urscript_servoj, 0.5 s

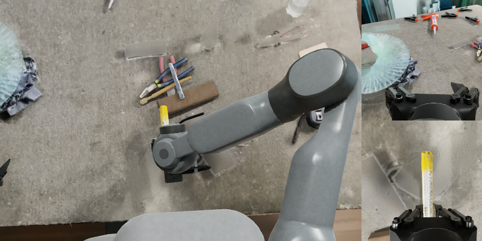R joints 33 71 -99 119 -20 -17 -57, 324 -5 91, 23 6 -97, -7 100 4, 22. L joints 97 -67 -88 -116 -7 29 71, 298 442 215, 74 -32 -59, -40 -92 0, 89. Camera 112 -31 1311, 22 -1 -97, -6 -100 0
servoj([0.5803, 1.2371, -1.7280, 2.0773, -0.3478, -0.3007, -0.9899]) # right
rq_move(192) # right
servoj([1.7008, -1.1675, -1.5274, -2.0226, -0.1163, 0.5097, 1.2380]) # left
rq_move(0) # left

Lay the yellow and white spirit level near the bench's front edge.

servoj([0.5339, 1.2306, -1.6723, 2.1676, -0.3042, -0.4108, -1.1022]) # right
rq_move(255) # right
